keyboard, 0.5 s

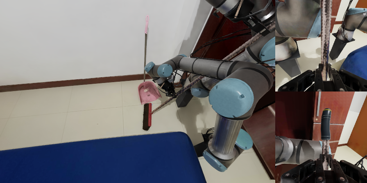R 508 285 476, 85 40 -33, -31 -12 -94, 21. L 282 803 485, 66 68 -31, -31 -12 -94, 21. Camera 1266, 0 84 54, 100 0 0

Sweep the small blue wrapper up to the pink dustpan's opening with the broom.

R> a13 s1 q1 j2 x21 L> a26 r7 s4 q1 j2 x21
